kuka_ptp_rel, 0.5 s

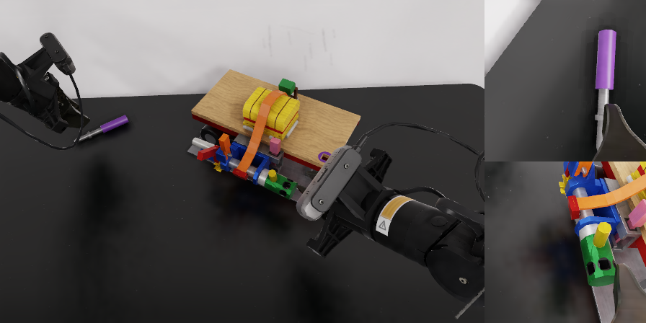R joints 37 88 -31 -1 -26 -22, 324 -62 126, 71 51 -49, 70 -62 36, 16. L joints 11 130 -107 -31 60 84, 521 320 74, 33 -38 -86, -81 -58 -6, 29. Camera 14 19 567, 62 2 -78, -1 -100 -3

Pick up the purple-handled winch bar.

R: GRIP(16.7)
L: PTP_REL {A1 1.84, A2 4.93, A3 -7.89, A4 -0.91, A5 5.26, A6 3.11}
L: GRIP(27.7)
